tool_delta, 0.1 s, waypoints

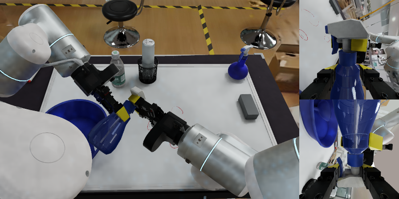R -41 577 471, -77 -1 63, -15 -97 -19, 46. L -66 580 424, 66 54 -53, 30 -83 -47, 53. Camera 813, 1 76 64, 100 -2 0

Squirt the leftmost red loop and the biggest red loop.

R501502500500500500455 L500500500500500500459
